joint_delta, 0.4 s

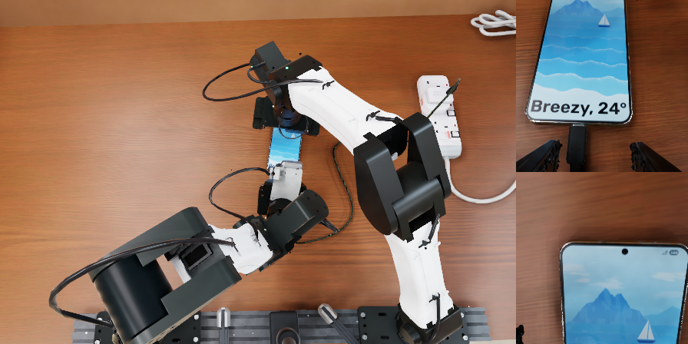R joints 30 134 106 -54 6 38, 427 -28 38, 17 -2 -99, -16 -99 -1, 88. L joints -58 111 40 24 -36 -34, 298 -25 29, 79 -14 -59, -16 -99 2, 35. Camera 59 24 770, 33 2 -94, -1 -100 -2

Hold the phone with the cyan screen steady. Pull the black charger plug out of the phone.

R500507467527501502500 L521529500516528526499
